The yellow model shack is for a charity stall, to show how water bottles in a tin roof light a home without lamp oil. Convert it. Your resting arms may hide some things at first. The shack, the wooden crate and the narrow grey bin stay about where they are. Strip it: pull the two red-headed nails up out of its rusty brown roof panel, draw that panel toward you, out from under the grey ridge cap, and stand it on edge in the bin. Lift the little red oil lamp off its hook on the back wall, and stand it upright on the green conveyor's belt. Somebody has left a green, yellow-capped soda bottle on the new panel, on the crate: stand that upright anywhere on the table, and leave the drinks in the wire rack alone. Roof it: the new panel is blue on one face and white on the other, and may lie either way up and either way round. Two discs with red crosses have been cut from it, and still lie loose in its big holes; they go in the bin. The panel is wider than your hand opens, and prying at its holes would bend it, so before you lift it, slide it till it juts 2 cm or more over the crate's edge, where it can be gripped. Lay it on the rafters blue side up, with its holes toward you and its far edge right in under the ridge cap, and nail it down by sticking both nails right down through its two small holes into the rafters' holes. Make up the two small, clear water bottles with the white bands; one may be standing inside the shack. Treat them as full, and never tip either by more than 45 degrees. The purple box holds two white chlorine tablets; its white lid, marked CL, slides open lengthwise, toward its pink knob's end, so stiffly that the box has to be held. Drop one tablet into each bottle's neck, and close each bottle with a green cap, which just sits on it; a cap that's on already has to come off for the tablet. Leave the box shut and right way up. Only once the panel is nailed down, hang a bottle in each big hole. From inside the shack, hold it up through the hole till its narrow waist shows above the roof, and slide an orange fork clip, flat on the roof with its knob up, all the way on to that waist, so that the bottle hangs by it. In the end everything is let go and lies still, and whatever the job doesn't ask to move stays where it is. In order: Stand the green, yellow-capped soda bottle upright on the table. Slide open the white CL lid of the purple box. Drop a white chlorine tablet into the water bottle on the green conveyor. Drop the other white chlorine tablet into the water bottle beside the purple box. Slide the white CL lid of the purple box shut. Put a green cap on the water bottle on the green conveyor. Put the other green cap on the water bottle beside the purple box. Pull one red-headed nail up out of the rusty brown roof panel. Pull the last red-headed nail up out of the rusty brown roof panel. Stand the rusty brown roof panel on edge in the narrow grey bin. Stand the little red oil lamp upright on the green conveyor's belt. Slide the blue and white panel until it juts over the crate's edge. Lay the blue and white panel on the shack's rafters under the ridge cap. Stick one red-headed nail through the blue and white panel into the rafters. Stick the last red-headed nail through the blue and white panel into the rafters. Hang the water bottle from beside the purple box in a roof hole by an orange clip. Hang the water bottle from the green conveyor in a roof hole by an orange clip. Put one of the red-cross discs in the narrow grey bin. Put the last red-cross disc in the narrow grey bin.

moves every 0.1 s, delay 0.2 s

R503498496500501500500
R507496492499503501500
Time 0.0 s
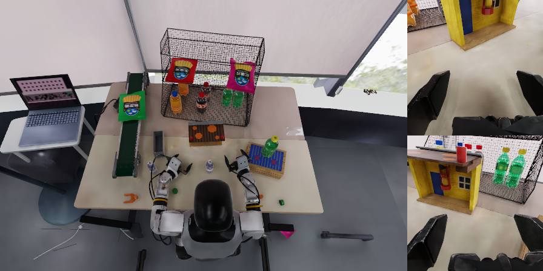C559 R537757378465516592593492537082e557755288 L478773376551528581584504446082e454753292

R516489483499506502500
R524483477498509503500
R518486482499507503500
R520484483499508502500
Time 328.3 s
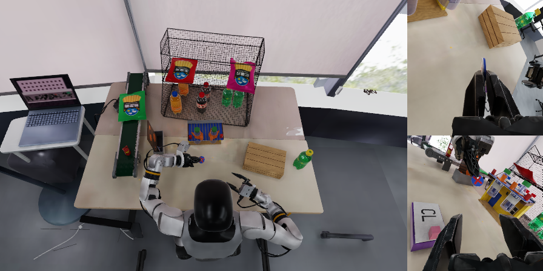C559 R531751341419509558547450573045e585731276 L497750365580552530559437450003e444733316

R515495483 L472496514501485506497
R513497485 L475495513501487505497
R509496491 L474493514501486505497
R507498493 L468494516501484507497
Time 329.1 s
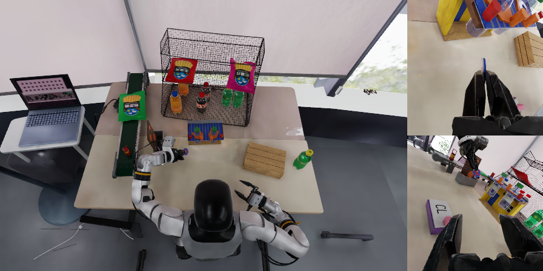C559 R538748332419507558547449572045e587724270 L478748374558562553581449471003e438728313

R502503499 L471498511503479509497
R501502499 L476500507502480510497
R501502499 L479501505503480509497e508517497
L481501504503480509497e512520499
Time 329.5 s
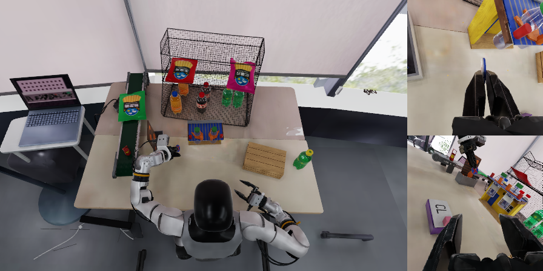C559 R539748332419508558547449572045e587724270 L468748379537567565591460490003e438729311

L480503503502480510497
L474502504503479512497
L476504503502479511497
L477505503502479511497
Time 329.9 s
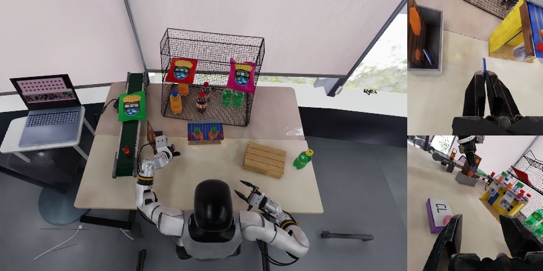C559 R539749332419508558547449572045e587724270 L462749380514568572595470510003e441735311

L478505503502479512497e515514502
L478506502502480512497e516513502
L479505501502482511497
L479502501502485510497
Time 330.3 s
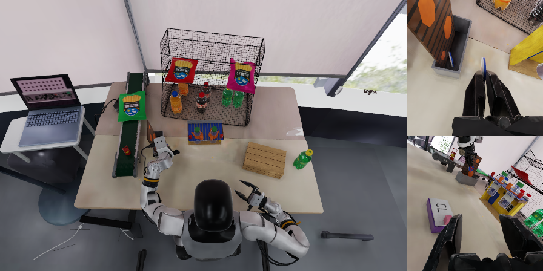C559 R539749332419508558547449572045e587724270 L456751381489566574593480532003e445738311

L485502501501488508497
L488503500500490507497
L488503500500490506497
L490503500500491506497
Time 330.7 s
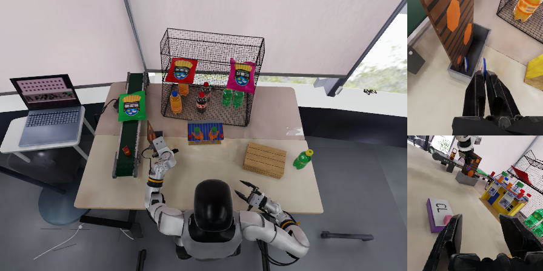C559 R539749332419508558547449572045e587724270 L451752382470563572588488546003e448741312

L491502501501493505497
L493501501501494505497
L494501500500496504497
L497501499499497503497
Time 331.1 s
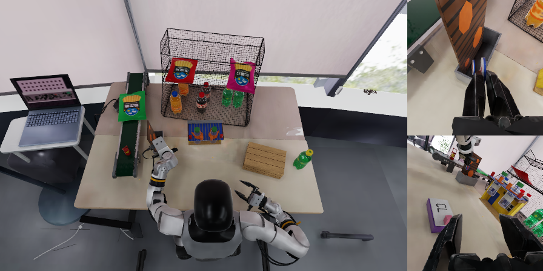C559 R539749332419508558547449572045e587724270 L448752382461561569583492555003e450742312

L498500499
hold
hold
hold
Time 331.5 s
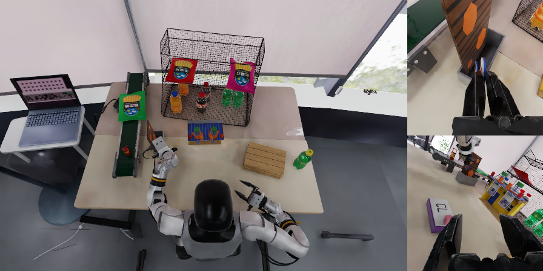C559 R539749332419508558547449572045e587724270 L447753382458560568582493557003e450742313

L499502501
L499503502
L497507505
L497510507
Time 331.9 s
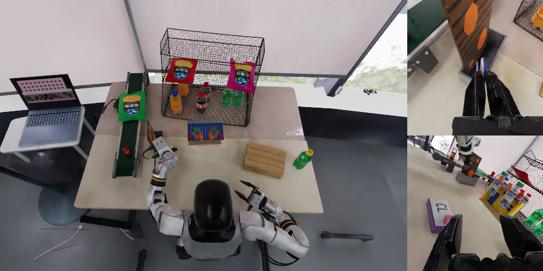C559 R539749332419508558547449572045e587724270 L446753382457560567582495558003e450742313

L496513509
L495514510
L495514510500500501497
L496513509
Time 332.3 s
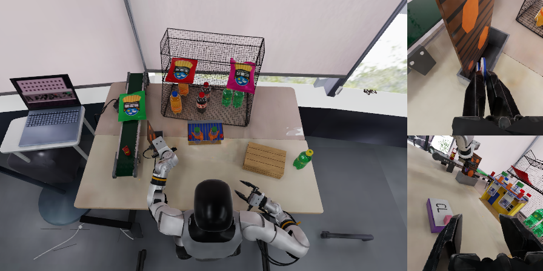C559 R539749332419508558547449572045e587724270 L445757385457560567581495558003e451742313

L497509507
L497507506
L498506506
L498506506501499501497
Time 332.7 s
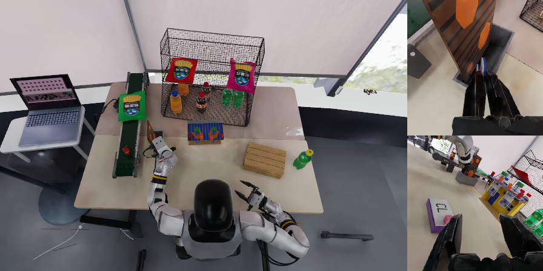C559 R539749332419508558547449572045e587724270 L444761387456560567581495558003e451742314

L498506505
L498505504
L498504504
L500502503
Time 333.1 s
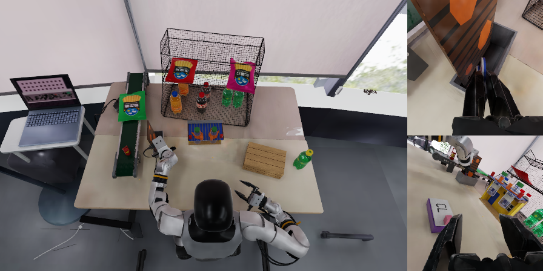C559 R539749332419508558547449572045e587724270 L443764389455560566581496559003e452741314

hold
hold
hold
hold
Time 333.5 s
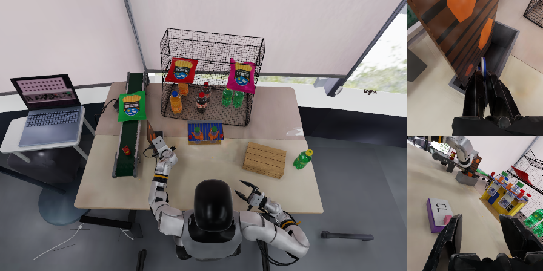C559 R539749332419508558547449572045e587724270 L443765390455560567581496559003e452741315

hold
hold
L500499500500500500514
L500499500500500500507
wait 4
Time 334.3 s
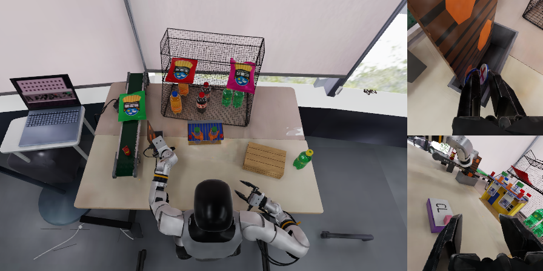C559 R539749332419508558547449572045e587724270 L443764390455559567581496559010e452741315

hold
hold
hold
hold
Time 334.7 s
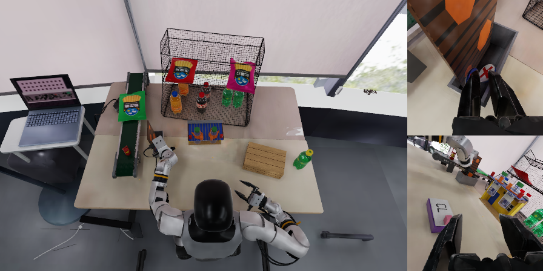C559 R539749332419508558547449572045e587724270 L443764390455559567581496558010e452741315

hold
L500498498
L501495497
L502490492
L502486488
L503482485
L504479484
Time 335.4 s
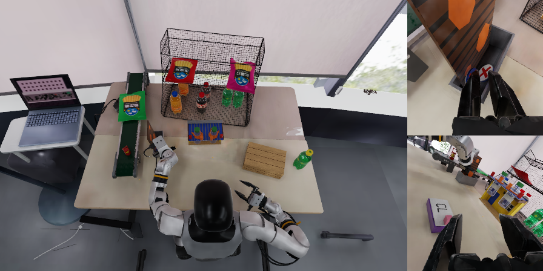C559 R539749332419508558547449572045e587724270 L444761388455559567581496558010e452741314

L502480478
L500481473
L497485467
L496488468
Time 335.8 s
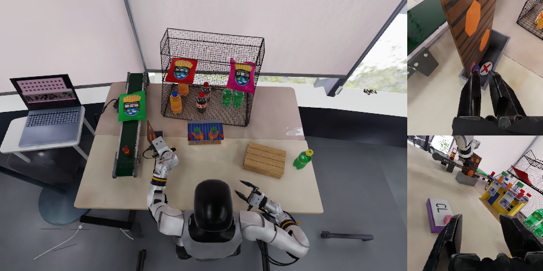C559 R539749332419508558547449572045e587724270 L445754382455559567581496559010e450742312

L496492472
L497493477
L497496480
L496497483
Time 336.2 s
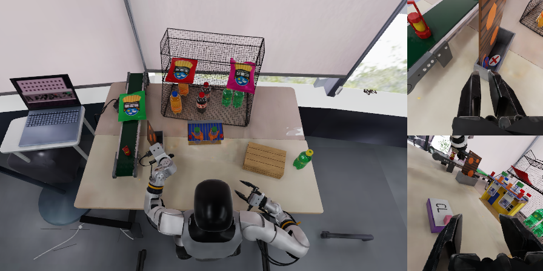C559 R539749332419508558547449572045e587724270 L444750372455558567581495558010e447744306

L496499486
L498500488
L502503490498500498500
L502504491498500497500
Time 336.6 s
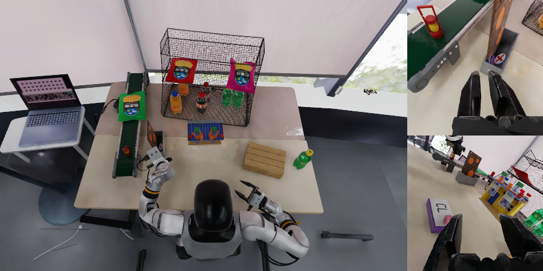C559 R539749332419508558547449572045e587724270 L442747367454557568581496558010e442742302

L500504491498500497500
L498503490
L496502492
L496502495
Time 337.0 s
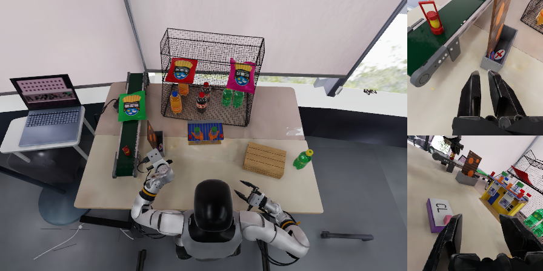C559 R539749332419508558547449572045e587724270 L443747364456558568582495557010e437738300

L497504497
L496504498
L496503498
L497502498
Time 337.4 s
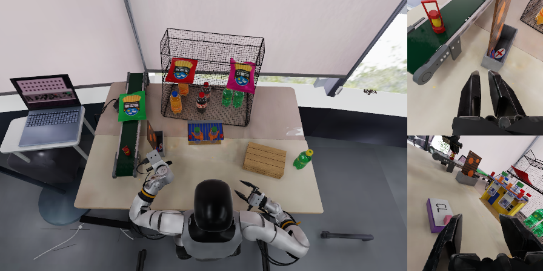C559 R539749332419508558547449572045e587724270 L443747363456558568582495557010e436737299

L497502499
L498501499
hold
hold
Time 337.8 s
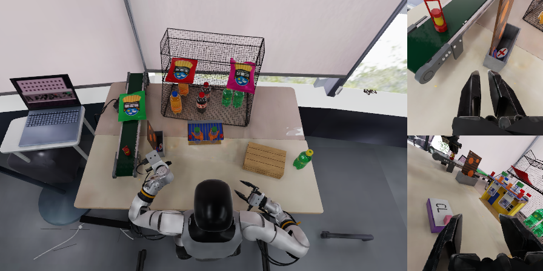C559 R539749332419508558547449572045e587724270 L442747363456559567581495558010e436737298

hold
hold
hold
hold
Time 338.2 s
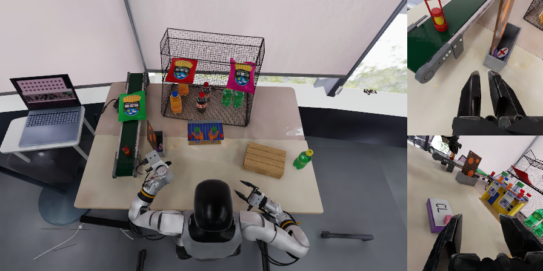C559 R539749332419508558547449572045e587724270 L442747362456559567581495558010e436737298

hold
hold
hold
hold
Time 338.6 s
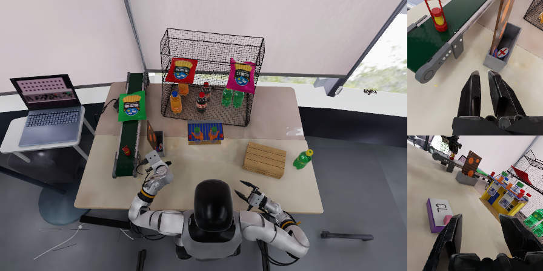C559 R539749332419508558547449572045e587724270 L442747362456559567581495558010e436737298

hold
hold
hold
hold
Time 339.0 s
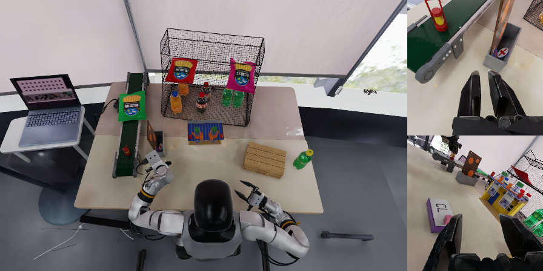C559 R539749332419508558547449572045e587724270 L442747362456559567581495558010e436737298

done
